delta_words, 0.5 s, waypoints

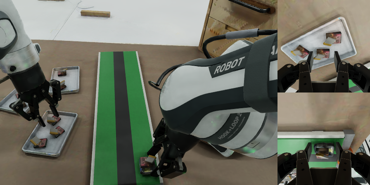R 53 474 283, -42 91 -4, 10 0 -99, 53. L -242 467 415, 20 97 -14, 58 0 82, 44. Camera 516, 2 66 75, 100 -3 0

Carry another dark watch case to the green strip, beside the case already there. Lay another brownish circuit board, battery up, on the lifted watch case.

R left 2 up 1 away 1 tipaway 0 close 2 L right 1 up 1 near 2 tipaway 0 open 1
